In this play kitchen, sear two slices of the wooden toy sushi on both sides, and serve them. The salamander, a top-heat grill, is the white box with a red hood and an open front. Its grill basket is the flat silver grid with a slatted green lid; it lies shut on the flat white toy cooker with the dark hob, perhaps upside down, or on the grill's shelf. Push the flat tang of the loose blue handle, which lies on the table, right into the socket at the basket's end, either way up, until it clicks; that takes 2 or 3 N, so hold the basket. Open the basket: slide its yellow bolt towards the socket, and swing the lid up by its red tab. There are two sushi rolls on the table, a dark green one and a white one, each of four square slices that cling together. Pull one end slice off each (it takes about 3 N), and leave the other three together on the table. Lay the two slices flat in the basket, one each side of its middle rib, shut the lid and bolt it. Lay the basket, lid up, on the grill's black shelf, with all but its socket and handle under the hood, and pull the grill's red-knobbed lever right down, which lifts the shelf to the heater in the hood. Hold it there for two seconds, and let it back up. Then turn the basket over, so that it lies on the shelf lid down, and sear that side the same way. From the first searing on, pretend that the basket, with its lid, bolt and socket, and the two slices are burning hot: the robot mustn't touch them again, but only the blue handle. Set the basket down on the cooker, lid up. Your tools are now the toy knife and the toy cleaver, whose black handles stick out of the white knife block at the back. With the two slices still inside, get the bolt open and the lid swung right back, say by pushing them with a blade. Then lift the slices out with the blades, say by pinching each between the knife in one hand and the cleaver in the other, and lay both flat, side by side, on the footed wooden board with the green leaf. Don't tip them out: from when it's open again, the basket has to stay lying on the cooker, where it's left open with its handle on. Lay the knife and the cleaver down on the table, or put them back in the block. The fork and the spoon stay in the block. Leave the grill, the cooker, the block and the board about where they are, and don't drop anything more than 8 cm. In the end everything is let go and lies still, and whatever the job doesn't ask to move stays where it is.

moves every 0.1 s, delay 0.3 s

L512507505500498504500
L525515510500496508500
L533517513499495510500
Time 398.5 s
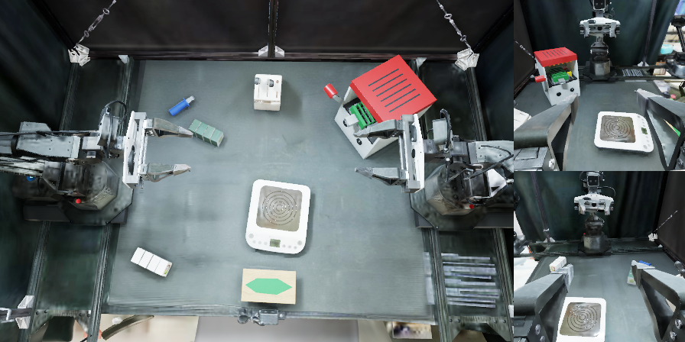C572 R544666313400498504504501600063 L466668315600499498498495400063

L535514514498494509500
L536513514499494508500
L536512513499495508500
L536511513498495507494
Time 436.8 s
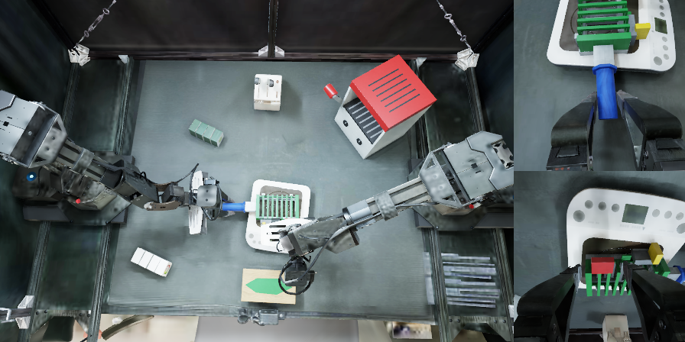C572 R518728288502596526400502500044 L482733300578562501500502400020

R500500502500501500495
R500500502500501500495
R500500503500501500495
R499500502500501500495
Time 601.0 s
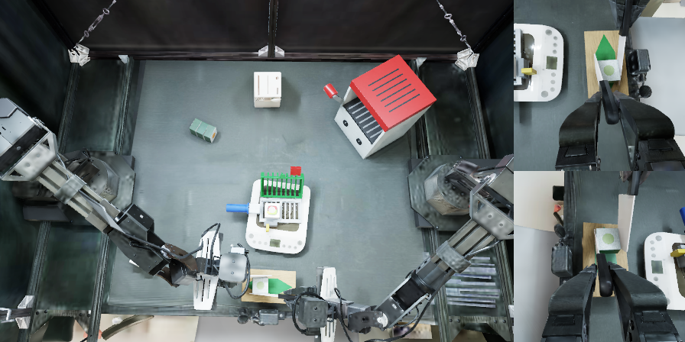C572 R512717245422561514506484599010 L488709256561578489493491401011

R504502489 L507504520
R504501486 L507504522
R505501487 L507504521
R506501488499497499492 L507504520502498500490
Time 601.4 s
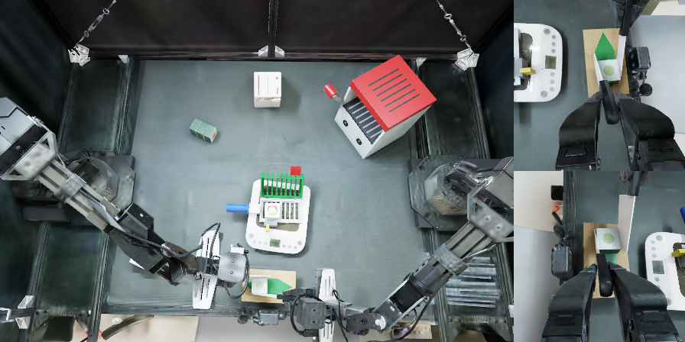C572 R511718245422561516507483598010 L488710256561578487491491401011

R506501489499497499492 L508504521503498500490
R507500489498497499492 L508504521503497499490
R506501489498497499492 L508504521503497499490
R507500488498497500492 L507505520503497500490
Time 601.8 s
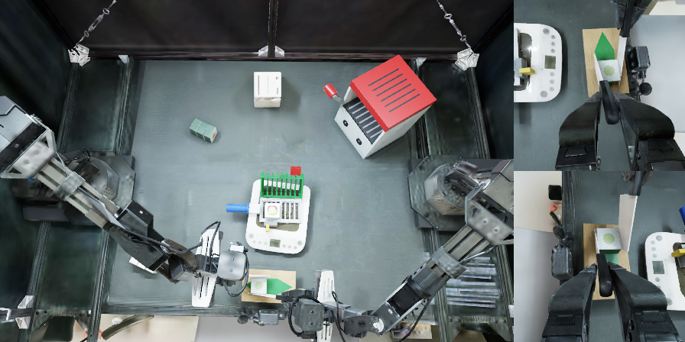C572 R511718245423561517508482598010 L488710256561578486490490401011

R506500489499497500492 L507504518503497500490
R505500490499497500492 L505504515502498500490
R505500491 L503502510
R504500493 L502501505
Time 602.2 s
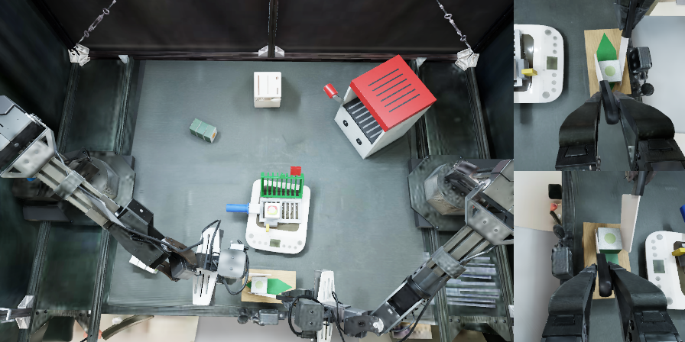C572 R511718245423562517508483598010 L488710258562578487490491401011

R503500496
R502500499
hold
hold
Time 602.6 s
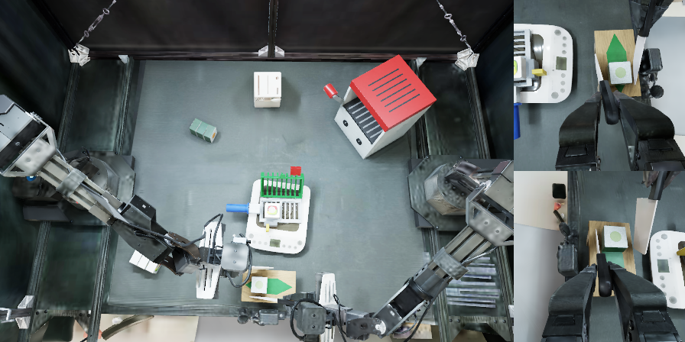C572 R512718242423562515506483598010 L489711261562578489492492401011

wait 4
R500487500 L500487500
R499473499 L500475500
R501467508 L501468508
R502465514 L503468516
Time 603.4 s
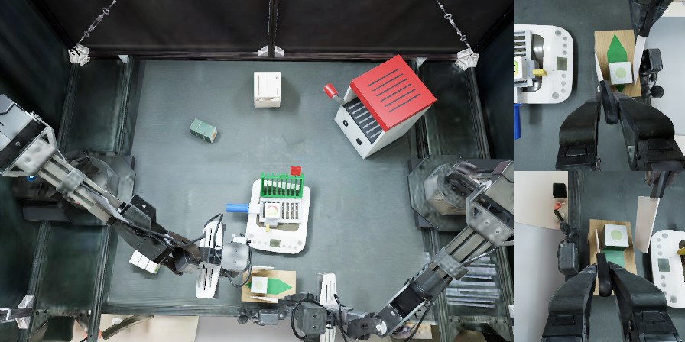C572 R512718243423562515506483598010 L489710261562578489491493401011

R504475526 L503478528
R507488536 L503486536
R506494541500502500492 L502494537
R507497541 L501499538
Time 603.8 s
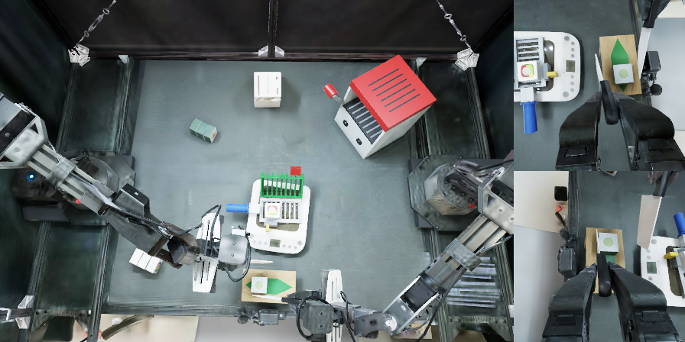C572 R514709245422562514505484599010 L489701265561578489490493401011

R509499541501502500492 L501501538
R508501539 L501503537
R508503539 L500505537
R508505540 L501506537
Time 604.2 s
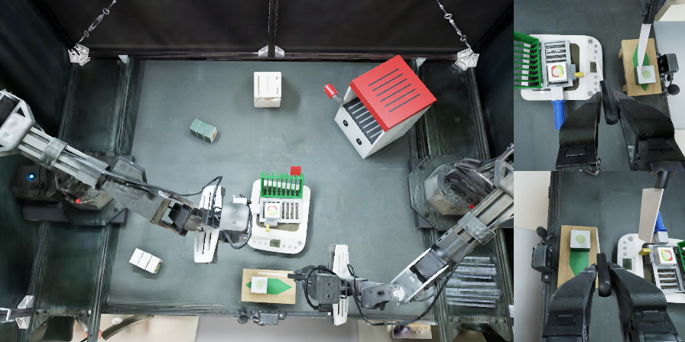C572 R517706258423562515506484599010 L490698279562578489491493401011

R507507538500502499492 L501507534
R504506526 L501506522
R504507522 L501506516
R504507520 L500506515
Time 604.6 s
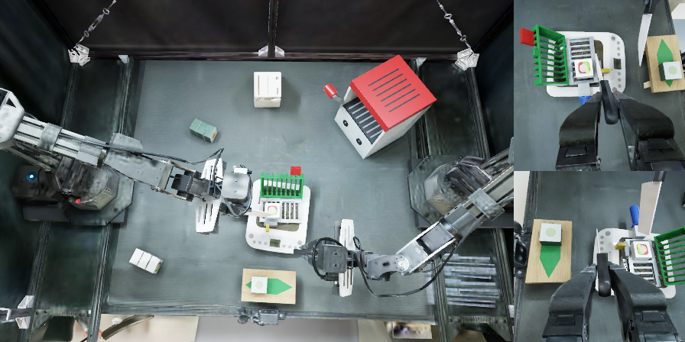C572 R521706271422561515507484598010 L490699293562578489490493401011

R504508520 L500507516
R503507518 L501506515
R502506514 L501505510
R502506513 L501505508
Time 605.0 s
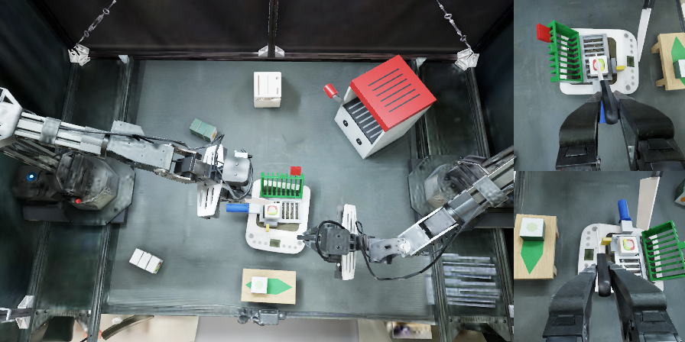C572 R523707278423561516507484598010 L490700300562578488491493401011

R501506512 L501505507
R501506511501502499492 L501505507
R501506511 L500505508
R501507512 L501505506
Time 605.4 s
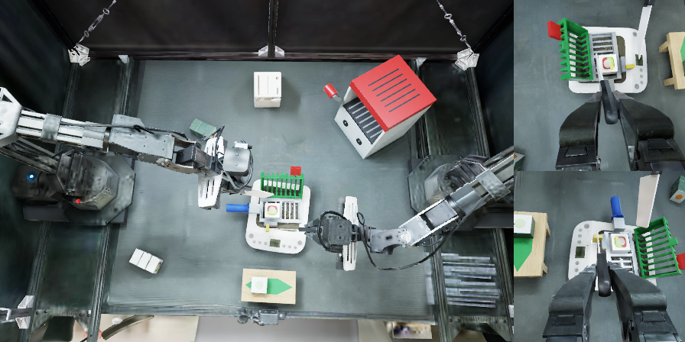C572 R524708282422561516507484598010 L490701304562578488491492401011

R501505509 L501505504
R500505506 L501503500
R500505504 L500504499
R499505504 L501504498
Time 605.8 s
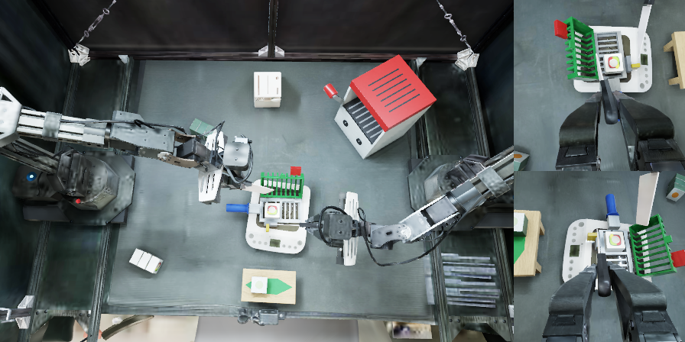C572 R525709284423561516508484598010 L490702307562578488491492401011

R499505504 L500505498
R499505504 L501504499
R500504503 L500504499
R500504502 L500502499
R500504500
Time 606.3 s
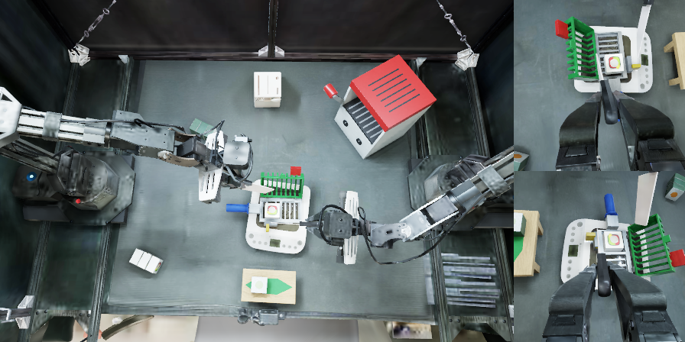C572 R525709285423561517508484598010 L490702307562578488491492401011

R500503501
hold
hold
hold
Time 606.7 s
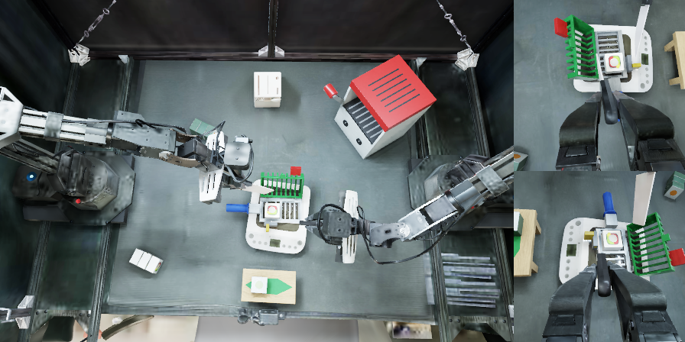C572 R525710285423562517509483598010 L490703307561578488492492401011

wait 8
R496506503500498500492 L506506499498501500490
R491512507499497500492 L512512499496501500490
R489515509499496499492 L516514500495501500490
R490515509500496499492 L516512502495500500490
R492512506499496499492 L515506502496500499490
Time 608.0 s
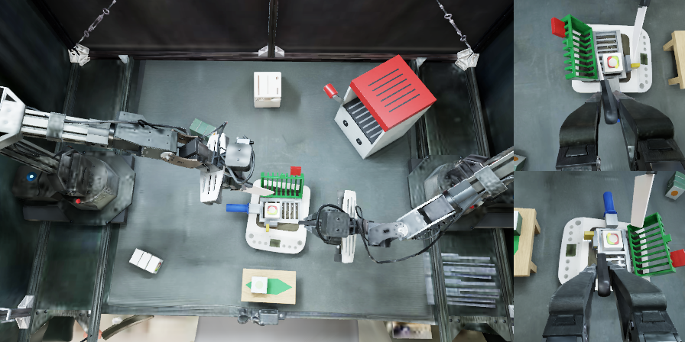C572 R524711286423562516508483598010 L491704306561578486490490401011

R496507503 L510501502
R500503500 L506497502
R501506500 L505498502
R501507500 L505501502
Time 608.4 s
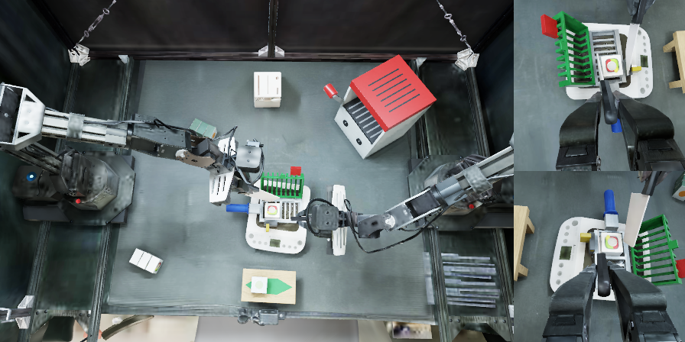C572 R520716289423563513503484599010 L495710306559578481489485402011

R501508499 L504503502
R501509500 L502505502
R501509500 L501506502
R501508500 L500507502
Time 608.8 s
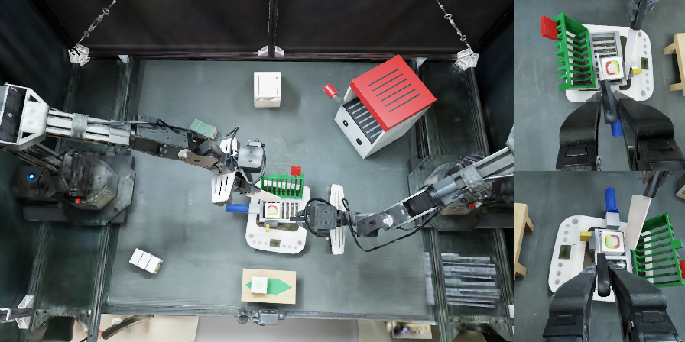C572 R520718289423563512503484599010 L496711306560578481489485402011

R501506500 L500506502
R501504500 L500503502
R502503500 L500501502
R502503500 L500500502
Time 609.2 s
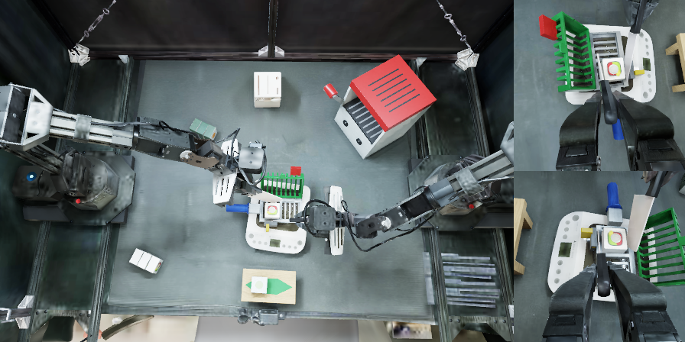C572 R520720289423563512502485599010 L496713306561577481489485402011

R502503501 L499500502
R502503500 L500500502
R502502500 L500499502
R501502500
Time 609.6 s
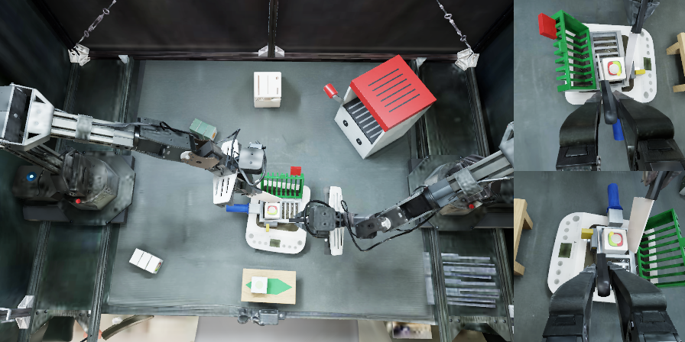C572 R520720289423562511502484599010 L496714306561577481489485402011

hold
R501501504 L500499497
R501501508 L499500494
R500500512 L499500491
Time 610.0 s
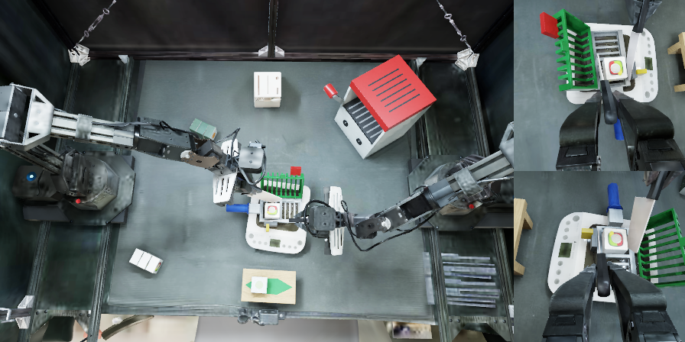C572 R520720289423562511502485599010 L496714306561577481489485402011

R500499515 L499499488
R500499514 L499499487
R499497508 L500498487
R499496507 L499499488
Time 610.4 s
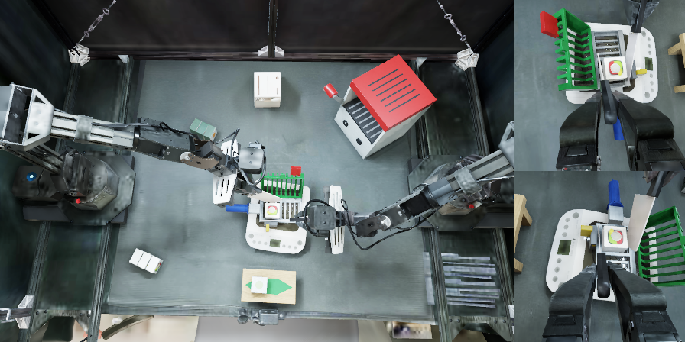C572 R520721290423563510501484599010 L496714306561577482490485402010

R499496508 L499499488
R498495507 L499499489
R499496507 L499499488
R498496507 L499499489
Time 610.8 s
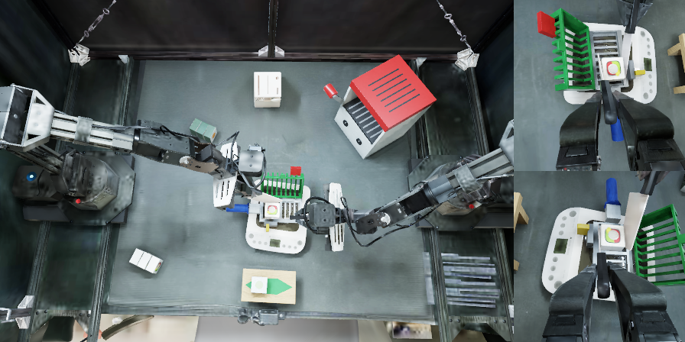C572 R520722291423563510500484599010 L496714305561578483491486401010

R498496507 L499498489
R498490506 L499492489
R498483505 L499485489
R497479504 L500477490
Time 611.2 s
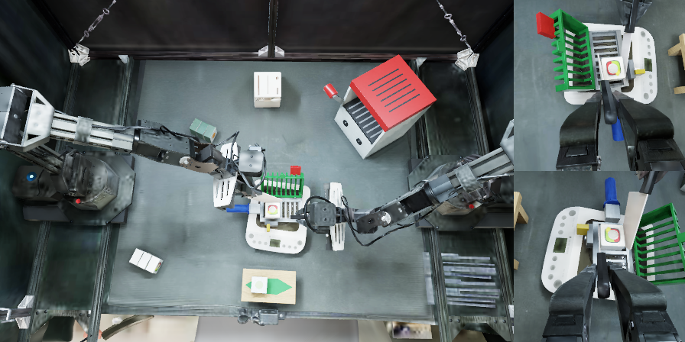C572 R521722291423564510500485599010 L496714305561577483491486401010

R496478503499503501492 L500474490
R496477503499503501492 L501474490
R496477503499503501492 L501474491
R496484503499503501492 L500481491
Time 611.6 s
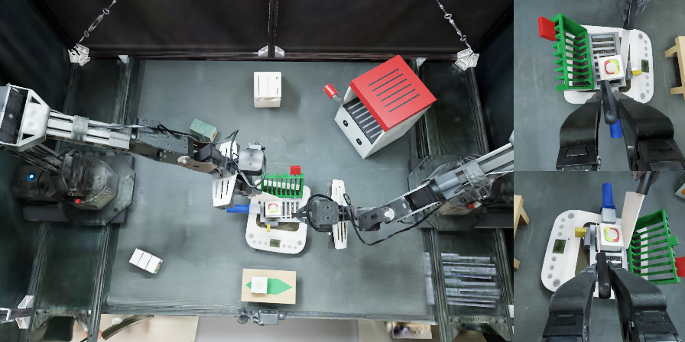C572 R521717292424564510499483599010 L496710305561578484492486401010

R496490503499502502492 L500488491
R496494503 L501492491
R496495503 L501493491
R496496503 L501493491
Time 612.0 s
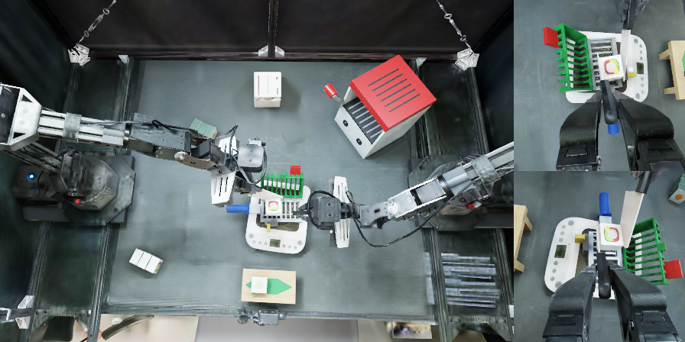C572 R521712292424564511500484599010 L496705305561578484491486401010

R496496503 L501495492
R497496503 L501496493
R496496503 L500497494
R496496503 L501497494
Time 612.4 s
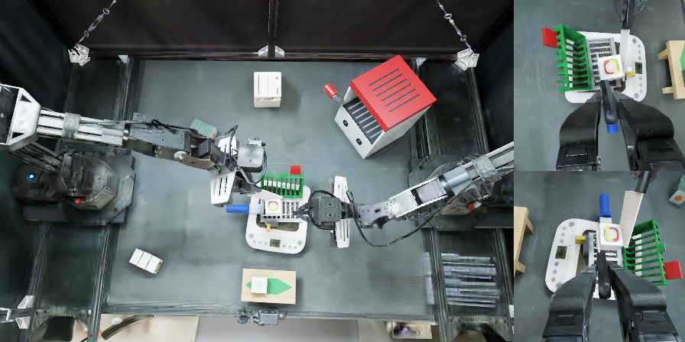C572 R521712292423563510500484599010 L496704304560578483491486401011

R497497504 L501497495
R496496503 L501498496
R496496503 L501497496
R496496503 L501497496
R497497503 L501497496
R497497503 L502497496
R497497504 L501497496
R497497504 L501498496
R496496503 L502497496
R497497503 L501498497
R497497503 L501498496
R497497504 L501498497
R497497503 L502497497
R497497503 L501498497
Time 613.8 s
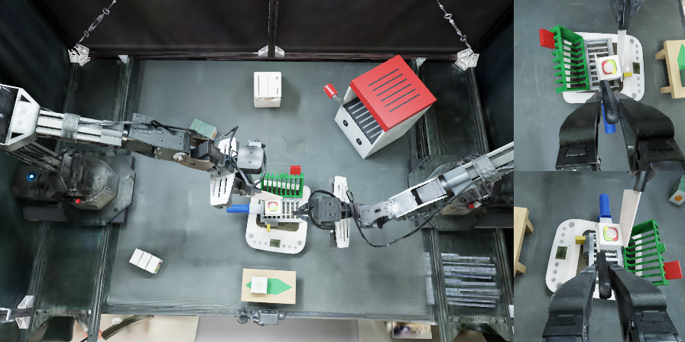C572 R521711291423563510500484599010 L496704303560578483490486402011

R497497503 L501499497
R497497503 L501498497
R497497504 L501498497
R497497504 L501498498
R497497503 L501499498
R499497493 L504498488
R502498483 L506498478
R503498475 L507499470
R503499473 L508502469
R503500473 L508502470
R503500474 L508502471
R503500474 L508502470
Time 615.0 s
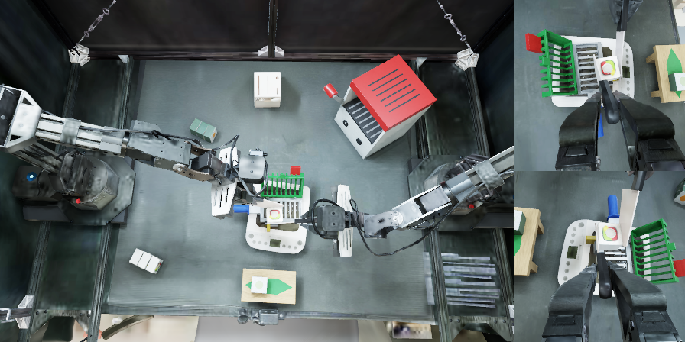C572 R522711285423563510501485599010 L497703297561577482491485402011

R502500474 L507502471
R501500474 L507502471
R501500474 L506502471
R501499473 L506501472
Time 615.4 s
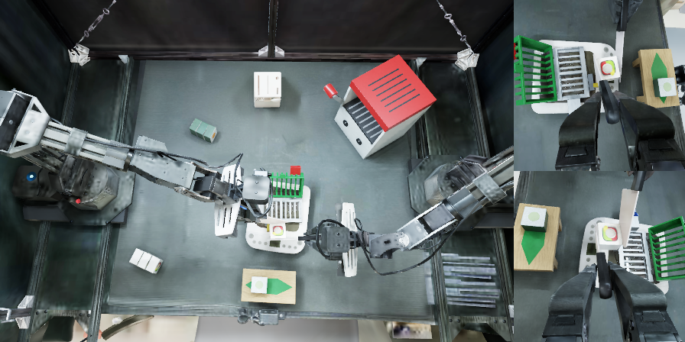C572 R524711276423563510501485599010 L499703287560578482491485402011

R501499474 L506502472
R500500473 L506501471
R499499474 L506502472
R499499473 L506501472
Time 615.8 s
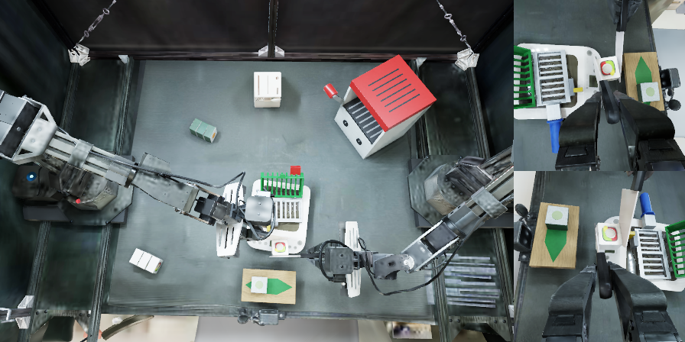C572 R525711266423563510501485599010 L500703277560578482491485402011

R499499474 L505501472
R498499473 L505500472
R498499473 L505500472
R498502478 L505504476
